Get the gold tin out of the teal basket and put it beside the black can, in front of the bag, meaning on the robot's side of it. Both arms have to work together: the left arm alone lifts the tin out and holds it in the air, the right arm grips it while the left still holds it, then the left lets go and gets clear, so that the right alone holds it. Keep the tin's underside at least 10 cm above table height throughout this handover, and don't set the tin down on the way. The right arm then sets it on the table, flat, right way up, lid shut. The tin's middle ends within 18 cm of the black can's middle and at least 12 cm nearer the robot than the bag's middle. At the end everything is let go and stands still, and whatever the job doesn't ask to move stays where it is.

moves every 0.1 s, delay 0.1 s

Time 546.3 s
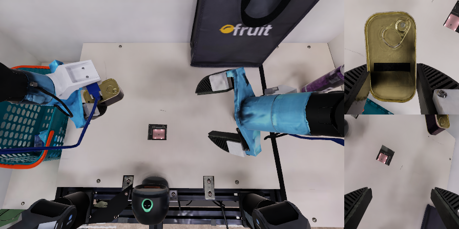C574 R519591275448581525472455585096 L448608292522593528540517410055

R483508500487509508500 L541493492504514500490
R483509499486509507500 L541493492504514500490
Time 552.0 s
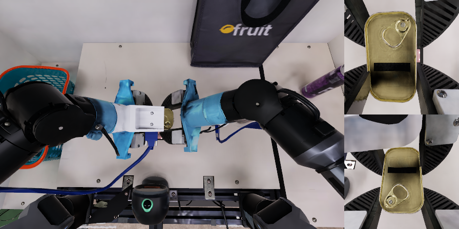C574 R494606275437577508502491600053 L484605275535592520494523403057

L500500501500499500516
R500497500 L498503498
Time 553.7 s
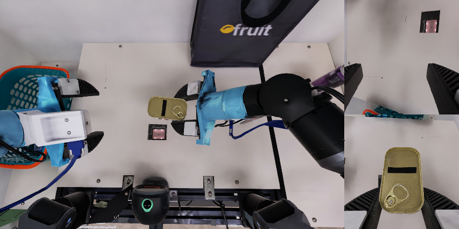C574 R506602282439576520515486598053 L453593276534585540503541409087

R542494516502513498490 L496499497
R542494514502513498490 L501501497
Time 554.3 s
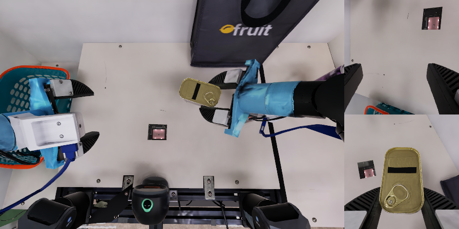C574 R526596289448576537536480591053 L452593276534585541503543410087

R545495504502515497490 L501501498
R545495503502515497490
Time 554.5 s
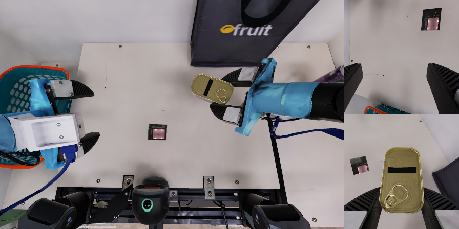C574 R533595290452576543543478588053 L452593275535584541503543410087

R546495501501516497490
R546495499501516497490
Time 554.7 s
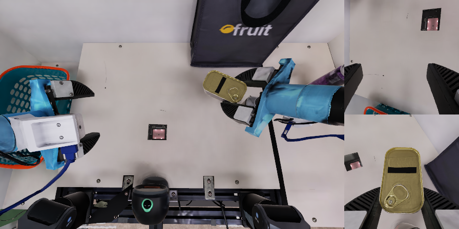C574 R539594290456576547548476584053 L452593275535584541503542410087

R545495498502516497490
R545496495502516497490
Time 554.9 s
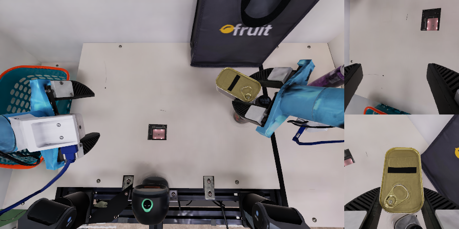C574 R548592289463576553557474578053 L452593275535585541503542409087

R545496493501516496490
R545496491501516496490
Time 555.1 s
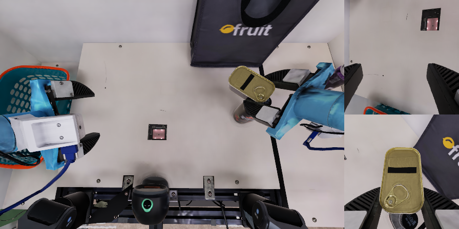C574 R553591289467576556562472574053 L452593275535585540503542409087

R545497488501517496490
R545497486501518496490
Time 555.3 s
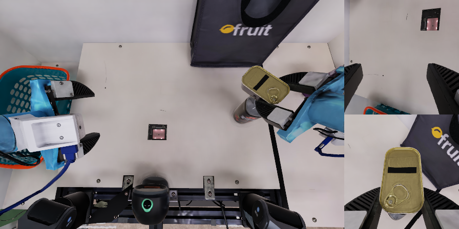C574 R560590287474576559567470568053 L452593275535585540503542409087

R541497485501517496490
R540502483499516496490
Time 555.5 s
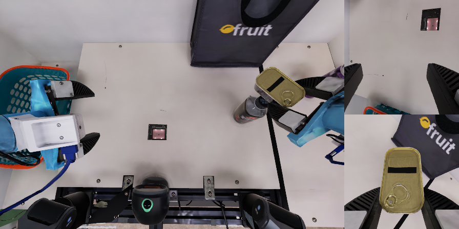C574 R567588284481576563573468560053 L452593275535585540503542409087

R541506481498516496490
R541509480498516496490
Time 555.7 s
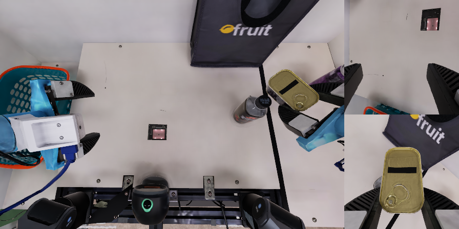C574 R575588281490576564579467552053 L452593275535585540503542409087

R538517479496513497490
R535523479494509498490
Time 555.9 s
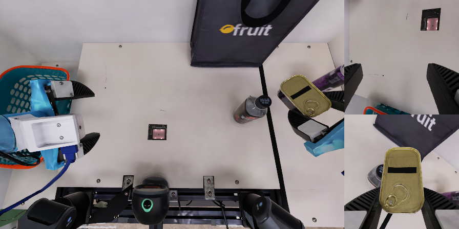C574 R581590277497577564583466545053 L452593275535585540503542409087

R532528479493507498490
R524533481492503501490
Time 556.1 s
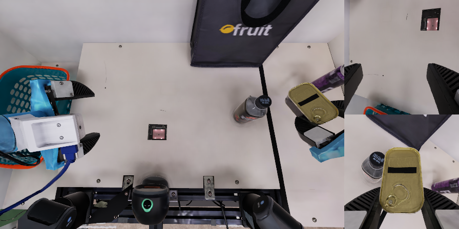C574 R586594273501579561584467542053 L452593275535585540503542409087

R518538483492500504490
R514541485492498505490
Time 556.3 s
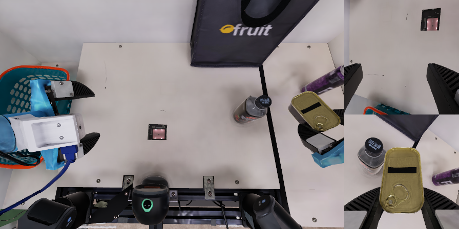C574 R589598271502581558585468542053 L452593275535585540503542409087

R508543486494495507490
R503545487495493509490
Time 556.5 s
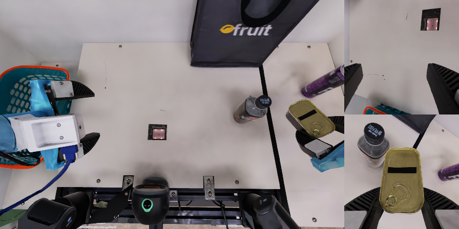C574 R591606267497584554585474545053 L452593275535585540503542409087

R500544488496492510490
R495544488499491512490
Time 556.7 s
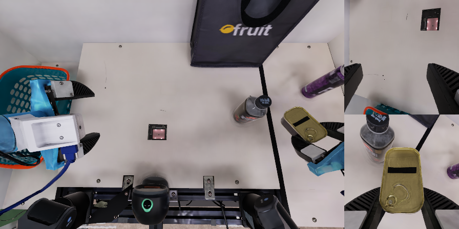C574 R591611266493585552585478548053 L452593275535585540503542409087

R492544488501491514490
R490543488503491515490
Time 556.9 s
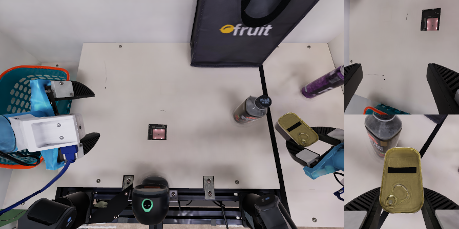C574 R591618263485585551584483552053 L452593275535585540503542409087

R490541492504491516490
R491536495504491516490
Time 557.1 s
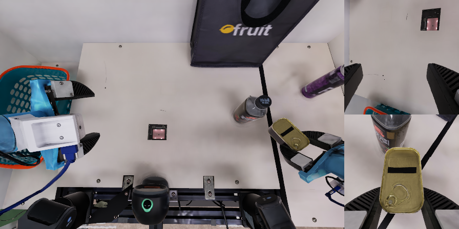C574 R589626261473581552582491557053 L452593275535585540503542409087

R493530497504493514490
R494525498503495511490
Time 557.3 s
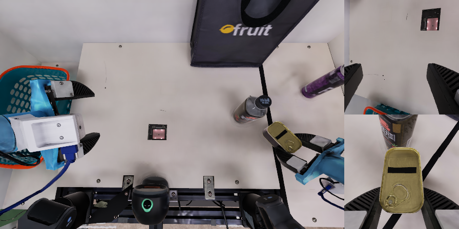C574 R589631261465578552580496560053 L452593275535585540503542409087

R494522499503496508490
R493519499502497507490
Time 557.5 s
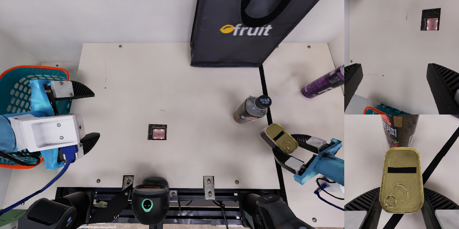C574 R589634261462576552579497561053 L452593275535585540503542409087

R493516499502498507490
R493512499501498506490
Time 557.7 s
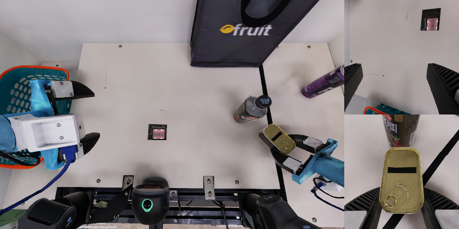C574 R589637261460575553578497563053 L452593275535585540503542409087

R492510498500499505490
R491510498500499505490
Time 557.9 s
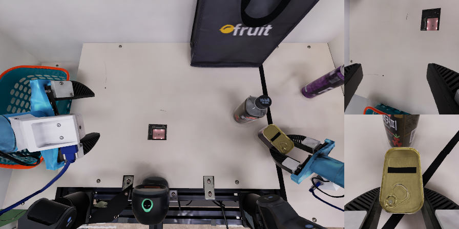C574 R589638261459574553577498563053 L452593275535585540503542409087

R491511498500499505490
R491511498500500505490
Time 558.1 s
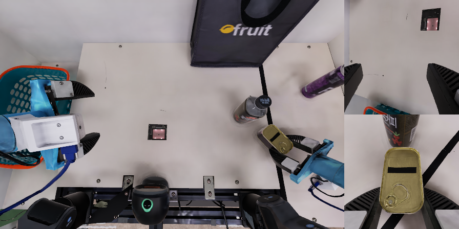C574 R589640261458574553577498563053 L452593275535585540503542409087

R491508498500500504490
R491505498500500504490
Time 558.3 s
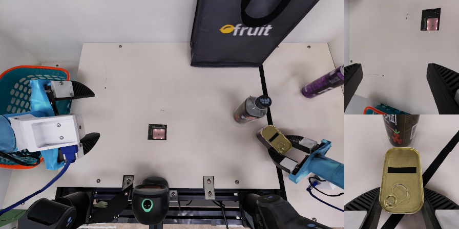C574 R589641261458574553577498563053 L452593275535585540503542409087

R491503498500499505490
R490503498500499505490
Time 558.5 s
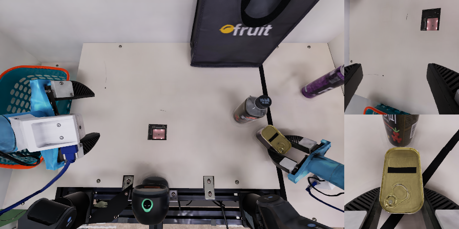C574 R590641261459574553577498563053 L452593275535585540503542409087

R490502498500499505490
R492501498500499504490
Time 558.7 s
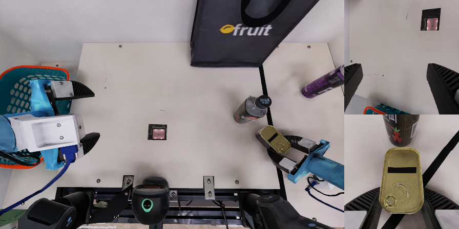C574 R589642261458574553577499563053 L452593275535585540503542409087

R494500499
R495499500
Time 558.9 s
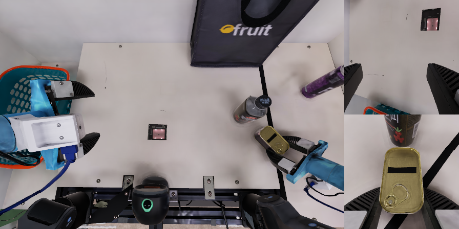C574 R588642261457573553577500563053 L452593275535585540503542409087

R496499500
R497499500
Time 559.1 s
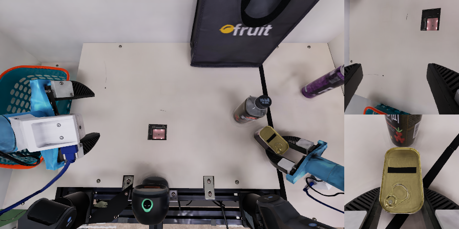C574 R588642260456573553577501563053 L452593275535585540503542409087

hold
hold
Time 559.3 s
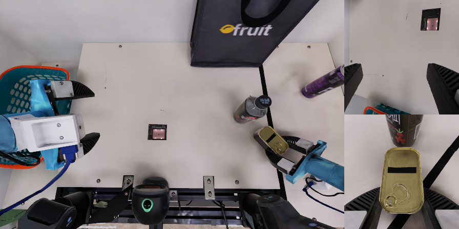C574 R587642261456573553577501564053 L452593275535585540503542409087

R500501500
R500503500
R500504500
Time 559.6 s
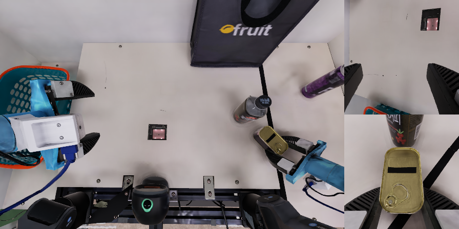C574 R587642260455572552577501564053 L452593275535585540503542409087

R501505500
R502505500
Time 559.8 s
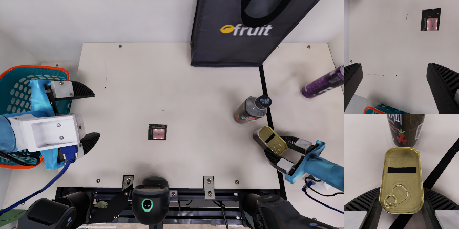C574 R587642260454572552577502564053 L452593275535585540503542409087

R503506500
R503507500
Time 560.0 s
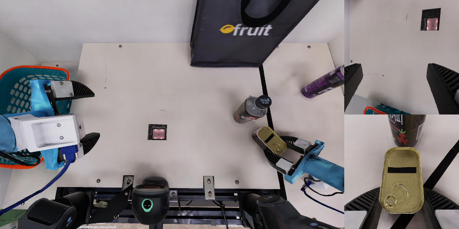C574 R586643261454571553576502565053 L452593275535585540503542409087

R504508500
R504509499
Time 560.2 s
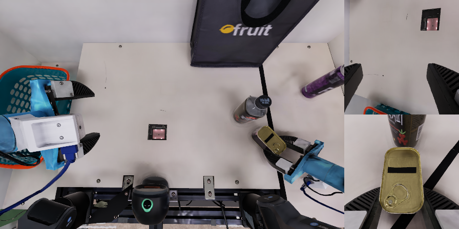C574 R586643261453571553576502565053 L452593275535585540503542409087

R500500500500500500490
R500500500
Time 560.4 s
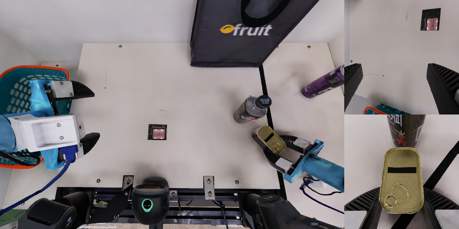C574 R586643261453570554576501565053 L452593275535585540503542409087

hold
hold
R501501499500500500520
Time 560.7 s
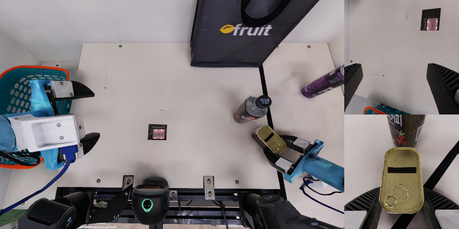C574 R586643261453570554576501565053 L452593275535585540503542409087

R501501499500500500520
R501501500500500500516
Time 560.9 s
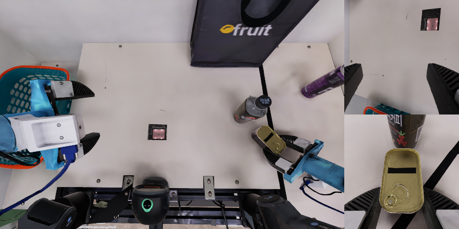C574 R586642261453570554576502565062 L452593275535585540503542409087

R502502499
R502502499
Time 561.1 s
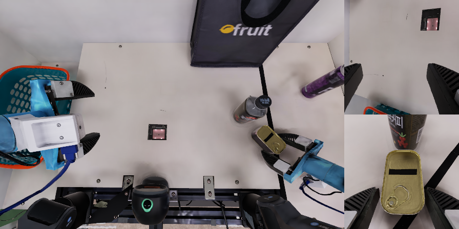C574 R586642261452569554576502565071 L452593275535585540503542409087

R502502499
R502502499
R502489500498503494513
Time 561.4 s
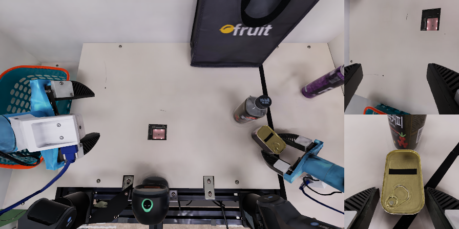C574 R586642261452569554576502565071 L452593275535585540503542409087

R503475500497506489513
R502459500495510484507
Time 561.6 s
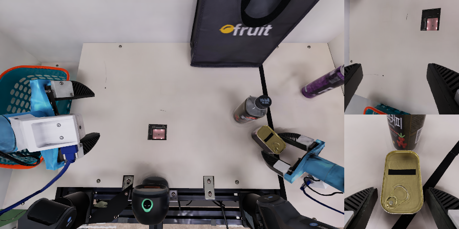C574 R587640262456571555578499563080 L452593275535585540503542409087

R500450499494511482500
R496455498494510486500
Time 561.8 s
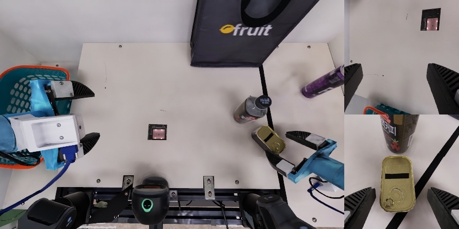C574 R588633262468577555581492558084 L452593275535585540503542409087

R496464498495508489500
R499479498497505493500
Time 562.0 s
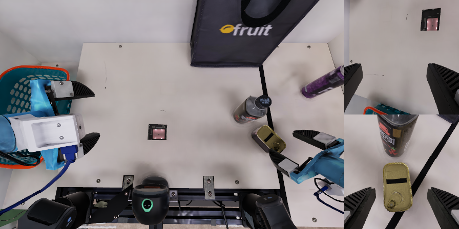C574 R587625261479581554584487553084 L452593275535585540503542409087

R501489499499502496500
R501495500
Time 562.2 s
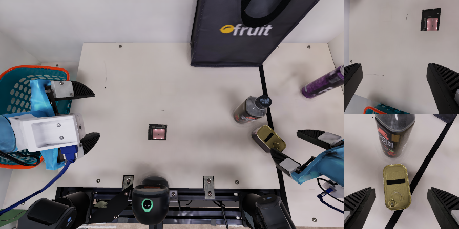C574 R587623261481582554585486551084 L452593275535585540503542409087

R501496500
R501496500
